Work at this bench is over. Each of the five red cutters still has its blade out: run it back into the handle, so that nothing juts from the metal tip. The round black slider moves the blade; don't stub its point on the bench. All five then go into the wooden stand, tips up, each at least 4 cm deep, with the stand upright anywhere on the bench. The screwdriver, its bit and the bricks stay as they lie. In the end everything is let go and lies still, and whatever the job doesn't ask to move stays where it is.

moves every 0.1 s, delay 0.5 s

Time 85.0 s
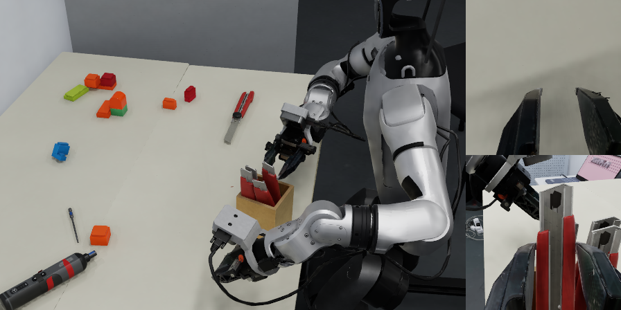C536 R509670462452512413412497548026e548666544 L486692423435570530542500591023e560650409

R506515498504499498490
R506514499504499498490
R506513499504499498490
R506513498504499498490
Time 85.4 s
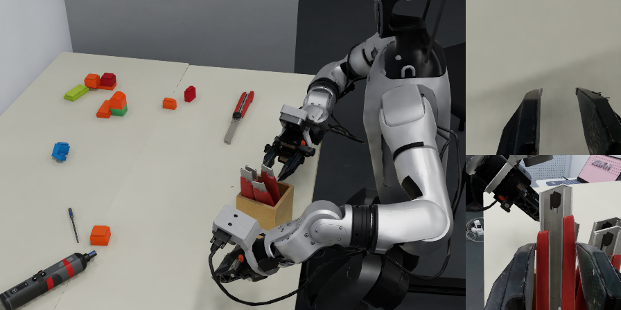C536 R509673461453513413412497547026e548666544 L486692423435570530542500591023e560650409

R506513499504499498490
R506513499504499498490
R506512499504498498490
R505511499503499498490
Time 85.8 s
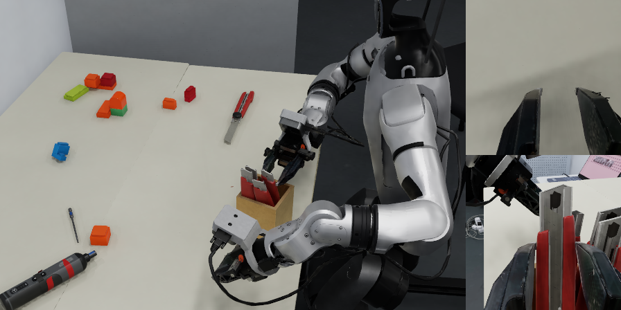C536 R509673461453512413412497547026e548667543 L486692423435570530542500591023e560650409

R505511499503499498490
R502505500502499499490
R499499500500500500490
R500499500500500500514
R500500501500500500507
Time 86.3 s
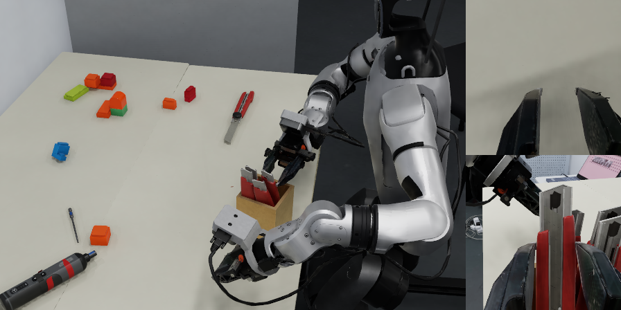C536 R509673461452512413412496548026e549667543 L486692423435570530542500591023e560650409

hold
R500496499
R503485503
R505476509
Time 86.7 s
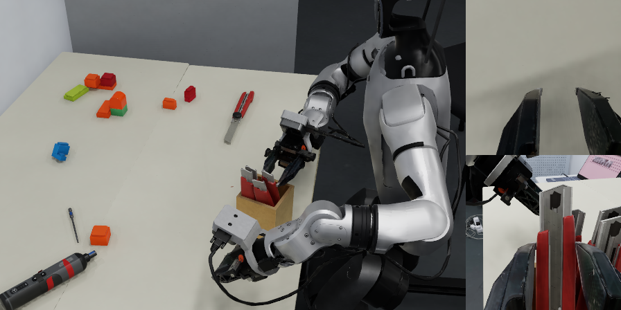C536 R509674461453513413412496547028e549667543 L486692423435570530542500591023e560650409

R513472519
R518475525
R518480522
R516487524498504496500
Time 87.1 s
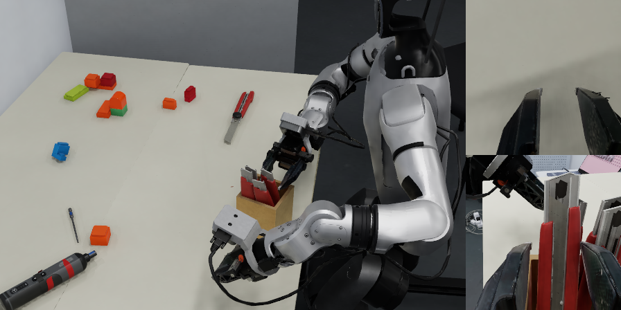C536 R510675461453515413412496547032e549666545 L486692423435570530542500591023e560650409

R513494530499510492500
R511498525499509493500
R506500525499508493500
R501504530499510493500
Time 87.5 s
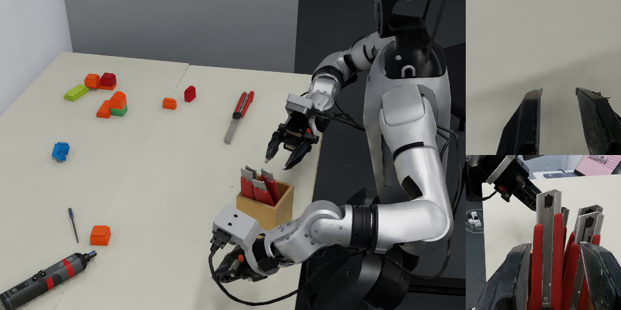C536 R513668470452516414413495548032e553662552 L486692423435570530542500591023e560650409

R499505533500511492500
R498505531499510493500
R495506533499509493500
R493508536500510492500
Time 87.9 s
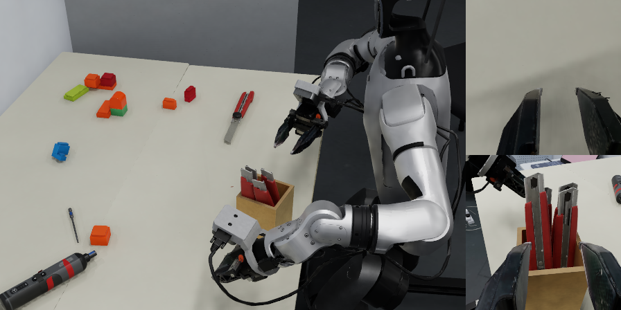C536 R517669480444521420418502558032e560658559 L486692423435570530542500591023e560650409

R494504524499507495500
R494504523499507495500
R492508528500508494500
R490511537501510493500
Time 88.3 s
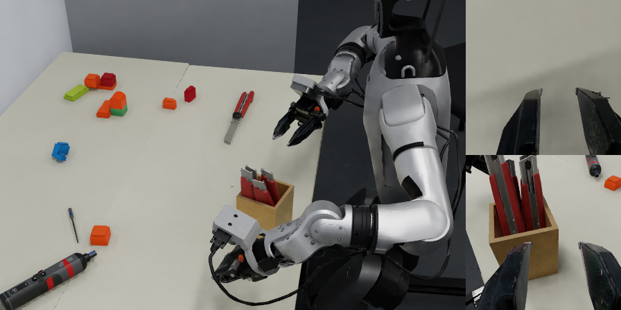C536 R516673494436530430428508569032e568653565 L486692423435570530542500591023e560650409

R492506525500507496500
R492506526500507496500
R491507531501507495500
R489510540502509493500
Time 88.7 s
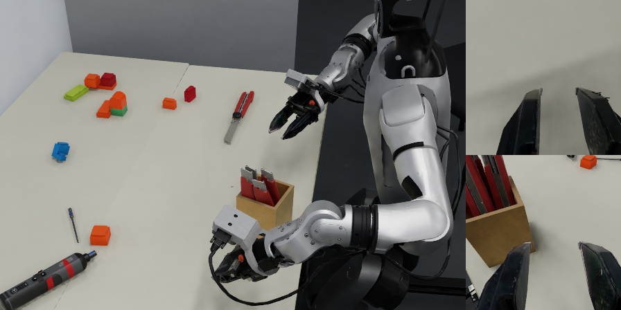C536 R514677504432537437436511576032e573647567 L486692423435570530542500591023e560650409

R491506527501507495500
R491506528501508495500
R491507533502508494500
R489509541503510493500
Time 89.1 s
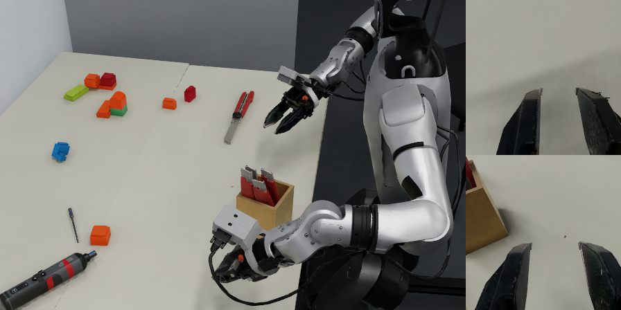C536 R512680515429543444444514581032e575642568 L486692423435570530542500591023e560650409

R491505529502507496500
R491505530503508496500
R490505535504509495500
R488507543505511493500
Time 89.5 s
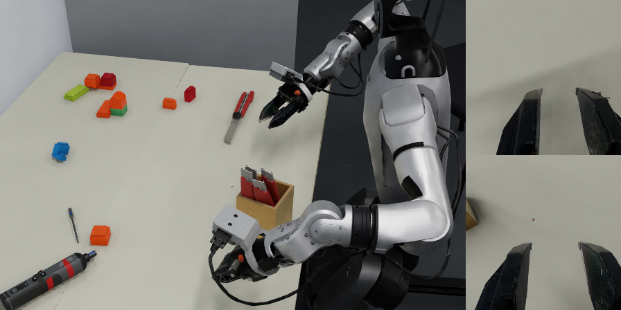C536 R509684527429552453454516587032e576637569 L486692423435570530542500591023e560650409

R491504531503508495500
R492504532503509494500
R491504535504510494500
R490504539505511493500
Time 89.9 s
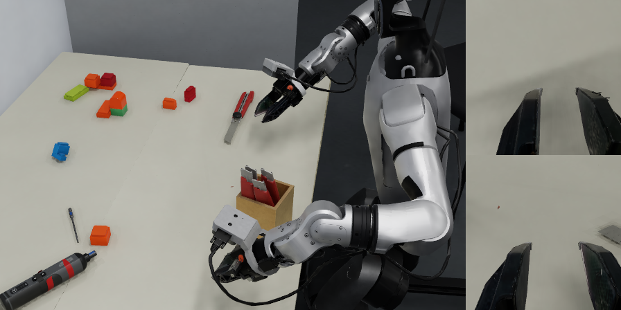C536 R507687538429558462463515592032e576636569 L486692423435570530542500591023e560650409

R491504536505512493500
R493503530505511493500
R494502526505510495500
R495500522504508496500
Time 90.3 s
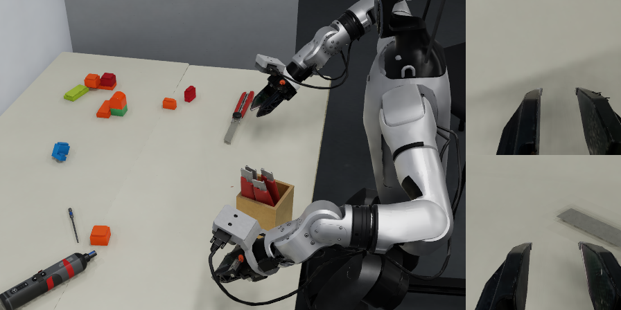C536 R505689547430565470472514595032e575635569 L486692423435570530542500591023e560650409

R495499517503507497500
R495499514503507497500e496507500
R495500512503507497500e496508499
R494498513504507498500
